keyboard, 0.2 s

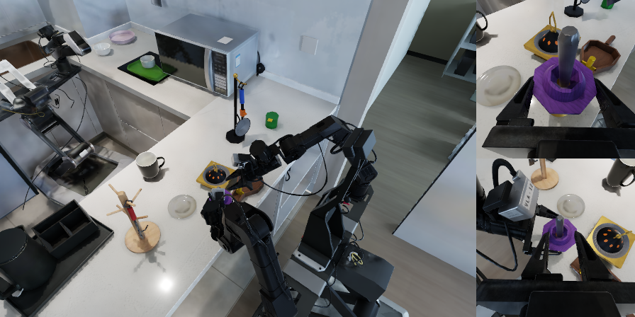R -23 809 638, -82 56 -12, -14 0 99, 37. L -60 896 631, -4 36 93, 100 -1 5, 85. Camera 996, 1 73 69, 100 -1 0

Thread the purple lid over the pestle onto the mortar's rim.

L> f5 x40
